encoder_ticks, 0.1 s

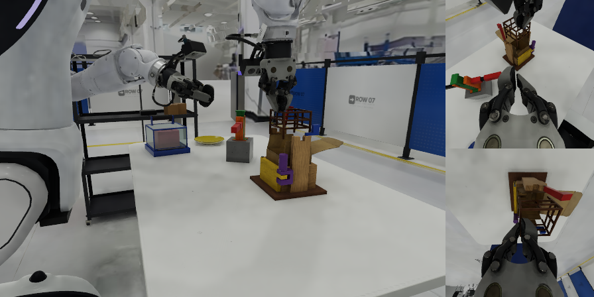R joints 13 -64 -20 -71 -6 -42 66, 515 -155 195, 6 3 -100, 100 -5 6, 2. L joints 87 -68 -61 -123 69 -11 -40, 396 4 211, 61 -70 -37, -75 -66 2, 0. Camera 161 -746 267, 33 91 -24, 94 -34 0
2196,1319,1821,1241,1976,1574,2805,2,3041,1275,1350,645,2838,1926,1594,0

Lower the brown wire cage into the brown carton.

2181,1321,1823,1242,1959,1574,2783,0,3041,1275,1350,645,2838,1926,1594,0
